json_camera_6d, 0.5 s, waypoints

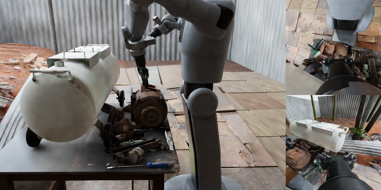R -41 -304 1707, -74 65 -14, -41 -28 87, 102. L 17 -46 1321, 20 84 51, 28 45 -85, 24. Camera 572, 0 -95 -30
{"right": {"position": [-0.041, -0.304, 1.707], "rotation": [-0.528, -0.703, -0.476, -0.409, -0.281, 0.868], "gripper": 0.102}, "left": {"position": [0.017, -0.046, 1.321], "rotation": [0.937, -0.316, 0.147, 0.284, 0.447, -0.848], "gripper": 0.024}}

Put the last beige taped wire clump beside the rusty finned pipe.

{"right": {"position": [-0.041, -0.304, 1.707], "rotation": [-0.528, -0.703, -0.476, -0.409, -0.281, 0.868], "gripper": 0.102}, "left": {"position": [0.022, -0.028, 1.332], "rotation": [0.936, -0.316, 0.155, 0.287, 0.433, -0.854], "gripper": 0.025}}
